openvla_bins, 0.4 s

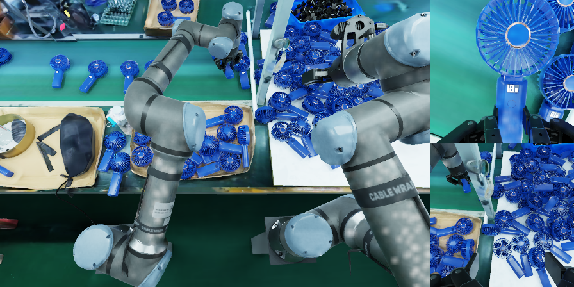R 293 -171 659, -3 -6 100, 100 -6 2, 87. L 58 -348 1128, -1 37 93, 91 -37 16, 33. Camera 948, -2 -42 -91

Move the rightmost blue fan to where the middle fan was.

128 128 128 128 128 128 255 126 129 128 128 128 128 1
